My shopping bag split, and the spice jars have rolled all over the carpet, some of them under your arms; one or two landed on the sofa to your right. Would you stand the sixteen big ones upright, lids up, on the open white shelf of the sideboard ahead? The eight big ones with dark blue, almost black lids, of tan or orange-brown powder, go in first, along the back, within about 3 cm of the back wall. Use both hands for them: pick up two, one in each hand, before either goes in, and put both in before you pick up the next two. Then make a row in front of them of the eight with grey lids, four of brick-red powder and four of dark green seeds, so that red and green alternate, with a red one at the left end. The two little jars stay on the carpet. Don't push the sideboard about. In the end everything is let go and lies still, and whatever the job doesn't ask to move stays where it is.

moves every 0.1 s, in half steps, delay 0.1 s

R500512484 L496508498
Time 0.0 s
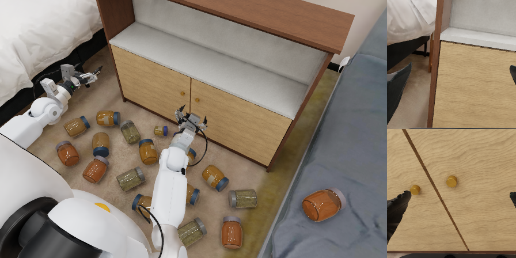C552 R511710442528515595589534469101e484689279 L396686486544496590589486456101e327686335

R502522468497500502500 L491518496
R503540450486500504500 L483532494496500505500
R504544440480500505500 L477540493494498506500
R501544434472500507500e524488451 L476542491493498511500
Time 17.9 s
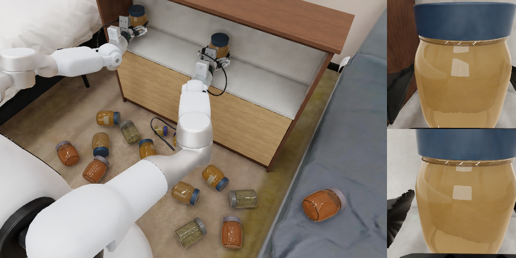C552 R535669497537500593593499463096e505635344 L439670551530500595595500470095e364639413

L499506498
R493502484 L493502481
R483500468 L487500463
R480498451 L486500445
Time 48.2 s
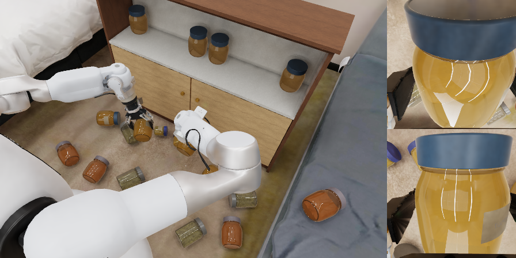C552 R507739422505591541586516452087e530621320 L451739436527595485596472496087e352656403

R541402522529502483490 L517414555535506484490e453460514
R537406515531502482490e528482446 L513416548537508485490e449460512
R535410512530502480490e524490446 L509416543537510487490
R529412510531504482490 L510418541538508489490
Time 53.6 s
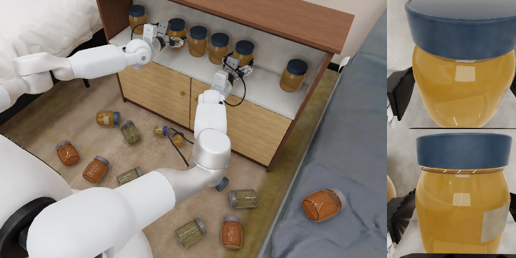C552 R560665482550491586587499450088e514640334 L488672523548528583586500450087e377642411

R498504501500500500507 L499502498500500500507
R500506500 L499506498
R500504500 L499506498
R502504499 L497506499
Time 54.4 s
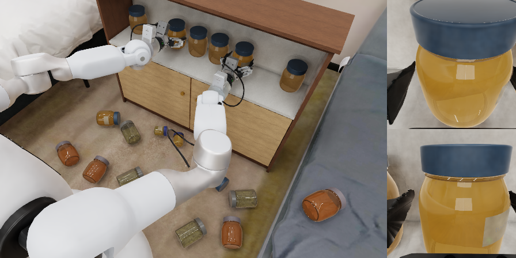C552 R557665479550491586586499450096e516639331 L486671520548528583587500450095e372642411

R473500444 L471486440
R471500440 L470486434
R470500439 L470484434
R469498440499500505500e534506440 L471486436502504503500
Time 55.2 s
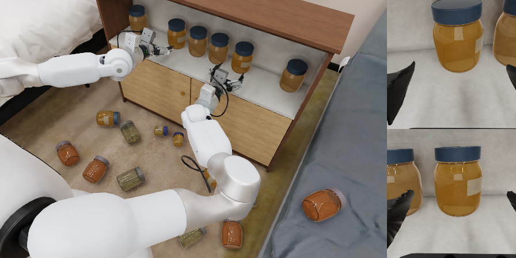C552 R545665457551498586586507449099e529638311 L472666496548528583585511448099e350644408

R471500440494504529500 L463492438510508517500
R471504440495506531500 L458508446511508519500
R473510439494506534500 L452520454511508519500
R477522446496508533500e507514461 L452540470510508520500
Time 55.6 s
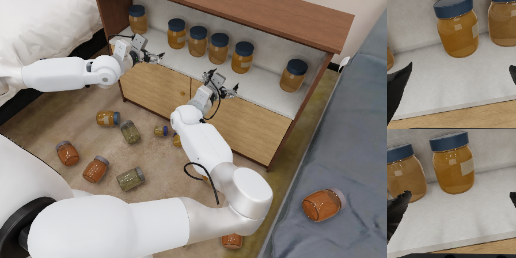C552 R539667445554515583580523444101e533638303 L464666486548527583580526446100e339643406

R485530451497508530500e501520467 L452550486510506520500
R492552458493510532500 L451558496511506522500
R498558462493512532500 L453560500511506522500
R500556465493512532500 L453562503510506520500
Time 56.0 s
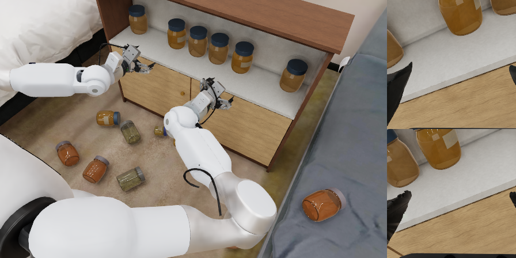C552 R538676437555530578568538438101e533641297 L454675485548527583572542445100e331641404

R500560465493514532500 L453562503510506520500
R503558466495516531500 L451562504511506522500
R498558466494516529500 L453562503510506520500
R498558466494518529500 L453564503510506520500
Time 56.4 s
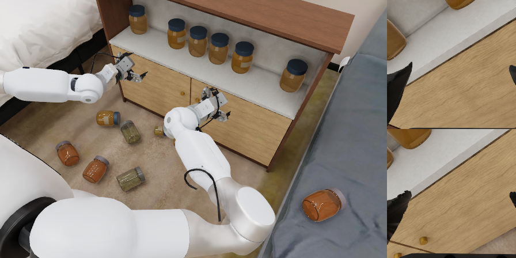C552 R538688430554546570551549429101e532644295 L446686486549527583563556445100e326640402

R497558467494518529500 L453564503511504522500e479506485
R498560469494518529500 L452564501509504523500e482508485
R499560468494520529500e483534491 L453564500508506521500
R499560468493522527500e481538495 L452562501503504524500
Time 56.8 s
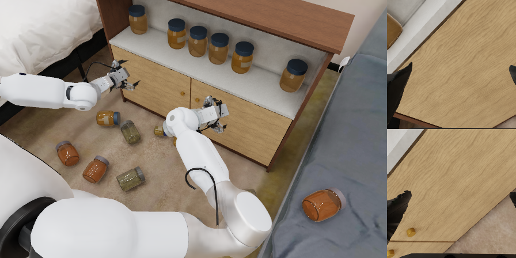C552 R538699423552559561530554421101e530648294 L437698486548527583551569448100e322640400

R494564466491522528500 L451564499496502528500
R494564466491522528500 L455558499492504533500
R499560468492524526500 L457554502490504534500
R499560468493524523500 L457550502487504533500
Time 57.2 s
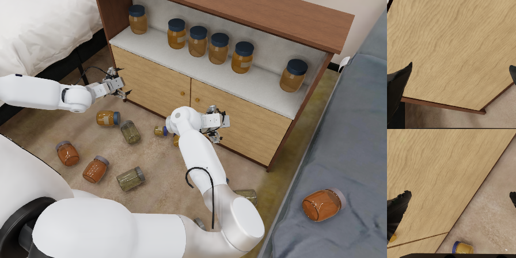C552 R538712416548573549506553415101e527654294 L428711485542543580532575442100e320637400

R495560468493524523500e475536501 L459550501485504534500
R496560465491526524500e472540503 L459548501485504530500
R494564466491526524500 L461550500484504528500
R492564467491526524500 L456552501482500525500
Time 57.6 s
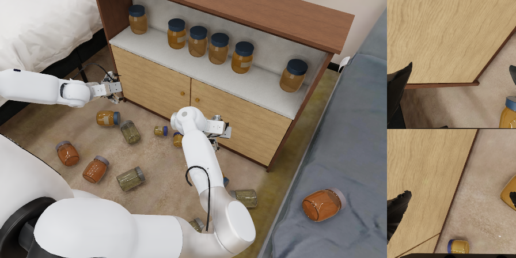C552 R538724409543583536482547414101e523659295 L419723484533562572513572432100e320633401

R495562468490528522500 L461550500480498521500
R497560467489528521500 L463552496478496518500
R495560468488528519500 L463552496477494516500
R497560467490530518500e466530518 L462554495477494516500
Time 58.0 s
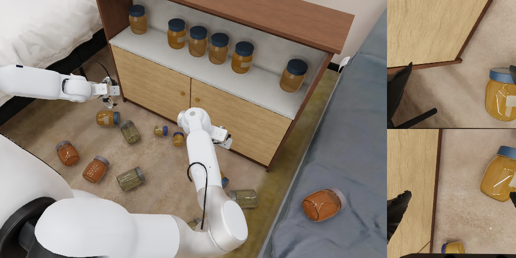C552 R537736402536591521459536416101e519663298 L411735482522577561506561421100e323631404

R496560470490530518500e465532519 L463554496477494516500e532486523
R490564468489528516500 L462556495477494516500e539486526
R490562468488526514500 L463552496478494518500
R492556470491522512500 L465550495480494517500
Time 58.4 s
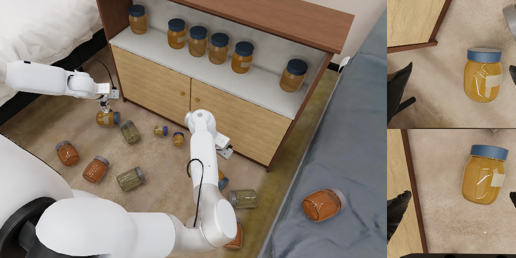C552 R537748395529595507439524424101e514667301 L403747479509588546503546411100e329630407

R495548475493518509500 L472544496483496515500
R495532484496510505500 L483526499491498508500
R496522489498504504500e480516502 L488516500496498505500
R497520490498504504500e479518501 L489516497495498503500e523484512
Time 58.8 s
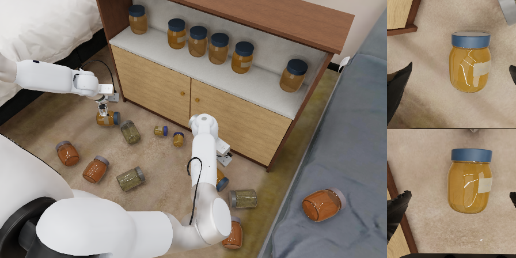C552 R537754391527596502433520429101e510670303 L399753479502592539502539408100e335630410

R492524486498504504500 L490518494495498503500e525482515
R493520488 L488512503499500505500
R497516490498502501500 L491514501498500504500
R499516491 L492516495
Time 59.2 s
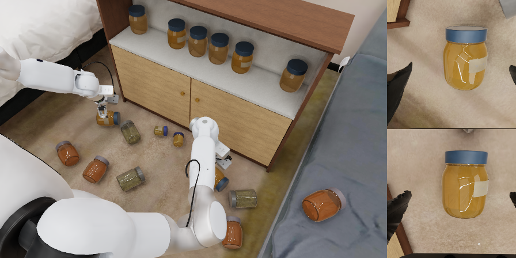C552 R536758389525597500431518430101e508672302 L397757478500593536502536407100e338629411

R500510496 L493510497
R497510495e483514499 L493510497e517486509
R497512495500502500500e480516498 L493512497498500501500e521482511
R490514494 L492508502
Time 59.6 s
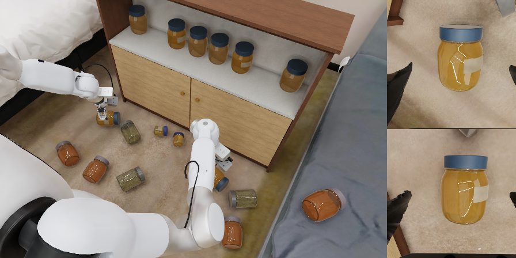C552 R537760388525597500430518430101e507673302 L395759476500594535502535406100e339628412

R493514492 L496508500
R499512494 L495510496
R499510494 L495510496
R498504497 L496506498e513488506
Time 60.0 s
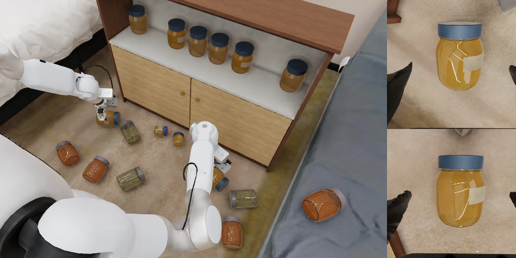C552 R536762387525597499430518431101e505675301 L394761476499594535502535406100e341627413

Re491506501 Le513486506
Re491506501 L500496504
R494502501 L502498503
hold
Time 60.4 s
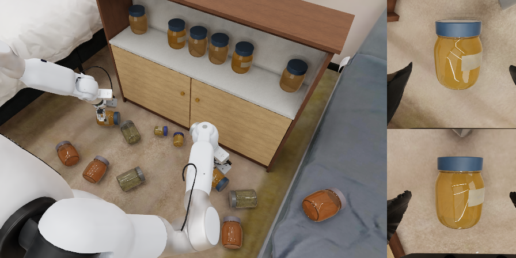C552 R536762387525597499430518431101e504675301 L394761476499594535502535406100e342626413

hold
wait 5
R500516504 L494514506
R500530507 L490530511
R498542508 L479548512
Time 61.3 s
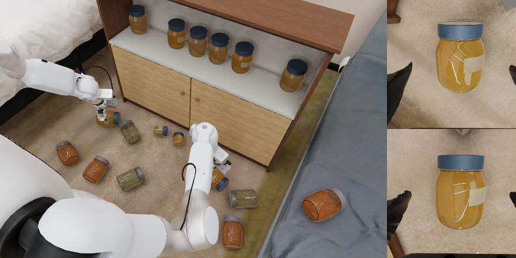C552 R536765388526597500430518431101e503676302 L394763478500594535502535406100e344628413

R496544509 L478556513
R496538509 L478548513e533524501
R496532509 L482540509e532518502
R499530510e476506522 L484532512
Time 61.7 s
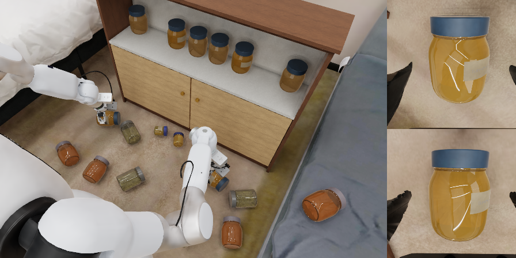C552 R536773389525597499430518431101e499677306 L391773480500594535502535406100e349633413

R500530507e474506523 L486532511
R497532507 L486534508
R498534504 L486536508
R500532504 L489536509
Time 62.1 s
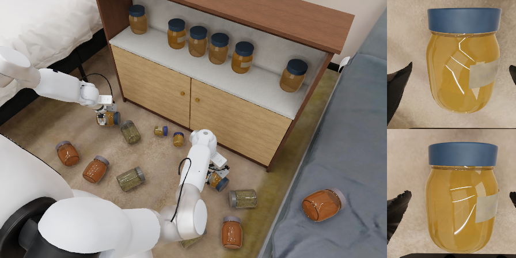C552 R537780390525597499430518431101e495678310 L389779483500594535502535406100e353638412

R501530506 L489536509
R502526503 L493530509
R505522501 L497526507
R502510503501502502465 L495514503498498501466
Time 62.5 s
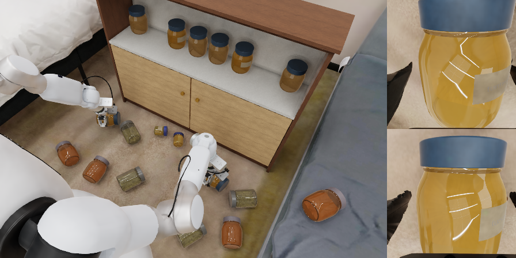C552 R537785390525597499430518430101e493677313 L388784485499594535502535406100e357643411

R497502507501502502465 L492506498498498501466
R498494508500500500473 L493498500500500500473
R499490505500500500481 L496494500500500500481
R500480504500500500480 L497482499500500500481
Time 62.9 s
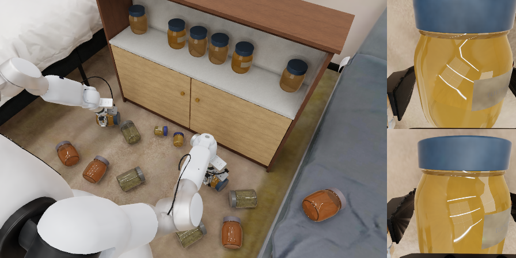C552 R536786390524597499430516431087e493677313 L388785484499594534502534406087e357642411

R504470507502500499480 L498468501501500502480
R505442504 L499436503
R504418502501498497490 L502412499503498498490
R508406509501488497490 L508406502507496491490
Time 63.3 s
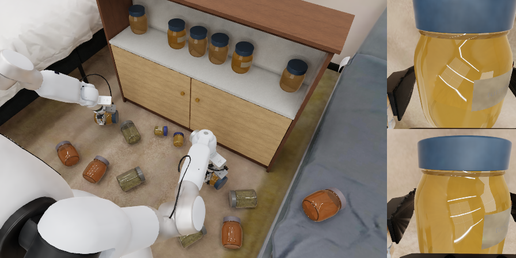C552 R535776390523597498430515431087e496677310 L387775483498594534503534406087e351635412

R510404508499480498490 L513414499508494490490
R515416510500478496490 L518428499508494490490
R522428513502478492490 L523438500509494488490
R520434514506474490490 L525440504512490486490
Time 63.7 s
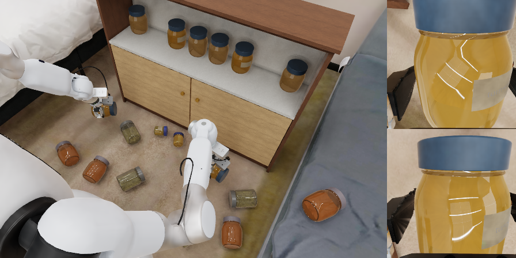C552 R535761391524597500441515421087e503675304 L389761483502592540509540409087e340625413

R520432514507472489490 L528440504514490485490
R517444509507478491490 L530446503511492484490e474476495
R515458505507482491490 L528452504510492485490e482476497
R510476501503490493490 L515470505506496494490
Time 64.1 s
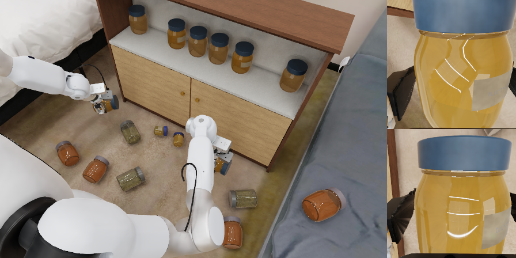C552 R537750394529595509456522413087e507673299 L394751483508587548520546413087e334622411

R507490500 L507488503
R505496501 L502494503
R504496502 L502494503
R504496502 L502494503
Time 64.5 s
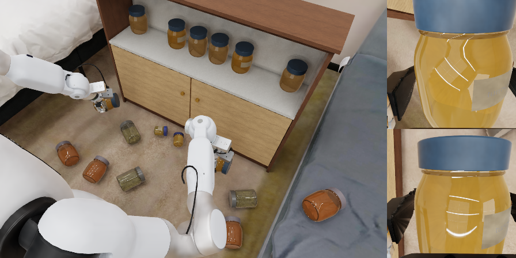C552 R538749393530595510458522412087e508673298 L395750483509587549520546414087e334621411

R507496503 L502496503
R504496502 L500496504
R504496502 L500496504
R502496503 L499498503
R501496502
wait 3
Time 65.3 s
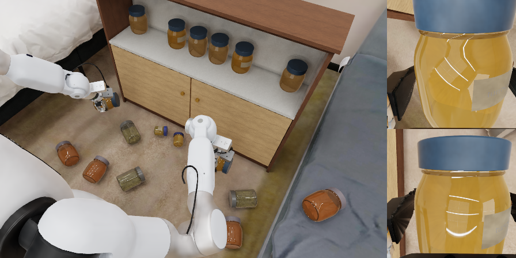C552 R538749394531595510458523412087e509673298 L395749483509587549521546414087e333620411

hold
R502482503 L508486498
R506462506502498499490 L516472495502500499490
R512432516508488493490 L533446492505498492490
R517412518512480488490 L541428490508494486490
R519412517515476482490e545468459 L546418491514490480490e474470492
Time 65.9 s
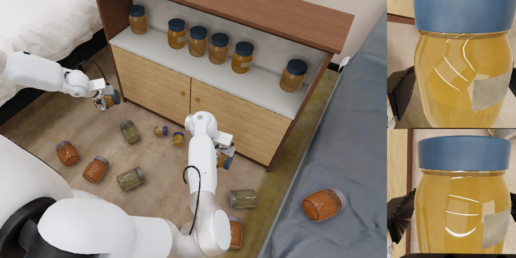C552 R539738396533593516465527410087e513670295 L398740483510585552525549416087e330617410

R518422515514472477490e547464453 L549418492515488475490e473474490
R518428510513470476490 L548420490517490474490
R519430512513470476490 L543422491516488472490
R518432510513472476490 L544424492515488470490
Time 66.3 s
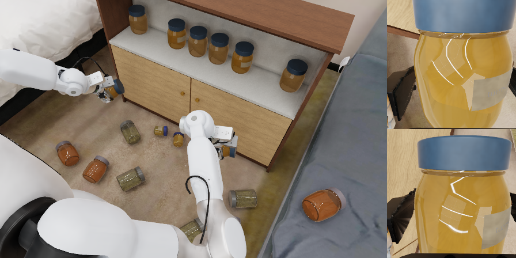C552 R542722401542584534490541409087e520665287 L407724483519574564542553426087e324614408

R517436509512474474490 L545426494515490470490
R516436511511474472490 L544426495515490470490
R513438511511474472490e529466462 L543426498512492470490
R514436512511476472490e525466464 L542424500512492470490
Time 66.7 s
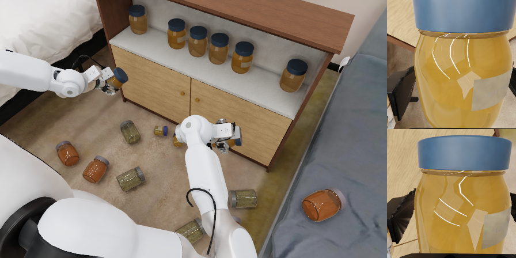C552 R545708404549571550516549414087e524660279 L415708483529561574558550436087e320615406

R520432514510476471490 L540422504514492468490
R520430518511478468490 L543424502513494467490
R519432517511480468490 L540426501513494467490
R515434517509480469490 L540424504513496467490
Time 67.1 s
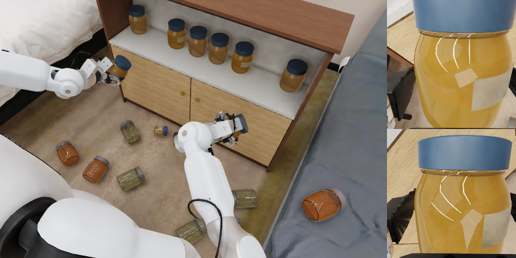C552 R548694409554555564541549423087e528654274 L422692485536546581573541445087e318615404

R517432518510482466490 L541426506511496468490
R518432519510482466490 L538424510511496468490e498518497
R517436520508484467490 L543424509511498468490e501522497
R520434518510486466490 L540430509511500468490
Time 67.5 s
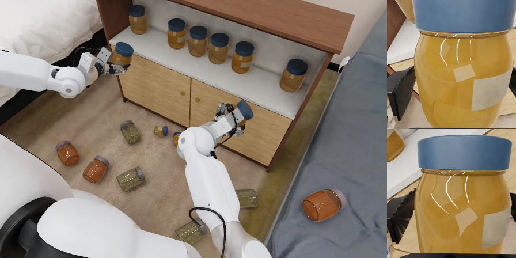C552 R551680413556536574562541433087e531650270 L430677487542529586582527450087e318617404

R519434521512486465490 L537436511510502471490
R521436520509488464490 L537452522508502474490
R521436520509490464490 L538460533508502474490
R525440530511492463490e500502507 L539472542508502474490
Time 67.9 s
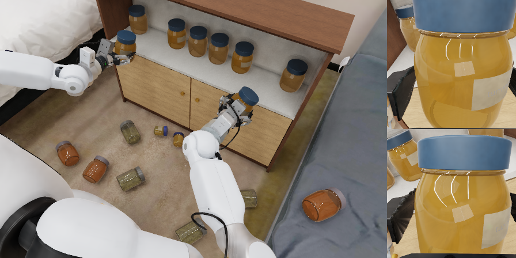C552 R553666418555516582577527443087e532647269 L437666492547514587586513451087e321620405

R531448537511494463490e497508518 L538482547507502477490
R535468547510494466490 L537492550507502480490
R536476556512494465490 L536496553506502483490e542538512
R540490560510498471490 L536502556503500489490e544536511
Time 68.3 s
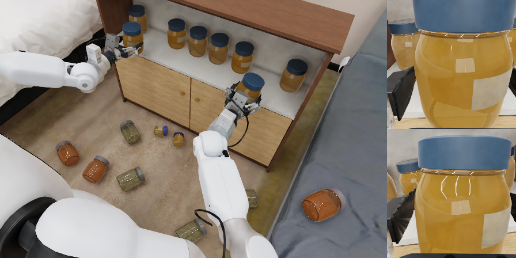C552 R559657427551494586586509449087e531649275 L444663502550503586586503450087e329625409

R538498564509500476490 L533502555502500492490
R537498566506500483490 L534500554501500495490
R535500567506500490490 L534500557
R537496566504500495490 L534500557
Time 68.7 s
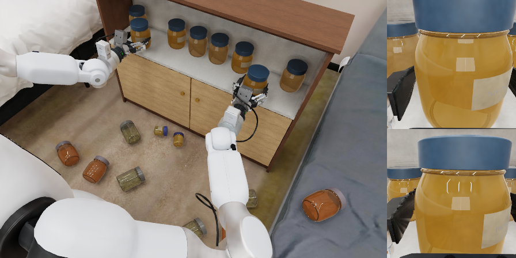C552 R567658439549484586587499450087e529652286 L451665513550502587587501450087e338630411

R535498567 L535496558
R535496567 L535496558
R536496569 L536494556e557522506
R536494569 L534494554e556524504
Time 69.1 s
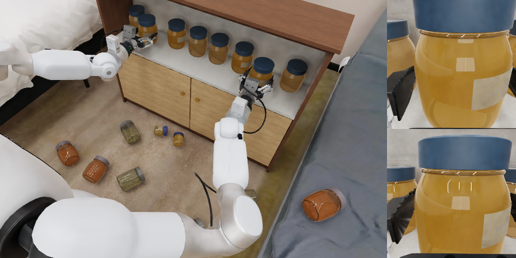C552 R574659451549484586587498450087e526653299 L457665524550501586586501450087e349632413

R534494566 L529498548
R520490542e475504552 L516500530
R516492535e476502545 L512500521
R519498535 L513498518
